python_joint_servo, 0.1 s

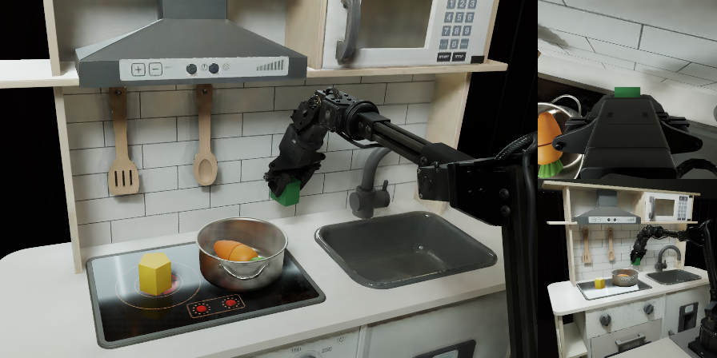R joints -1 20 -21 6 64 -13, 452 6 143, 46 9 -89, 18 -98 -1, 26. Camera -171 353 449, 82 -42 -39, -44 -90 4
arm.servo_j([-0.013, 0.351, -0.373, 0.099, 1.119, -0.219])
arm.gripper.move(0.026)

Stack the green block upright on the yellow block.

arm.servo_j([0.073, 0.267, -0.318, 0.070, 1.143, -0.178])
arm.gripper.move(0.015)
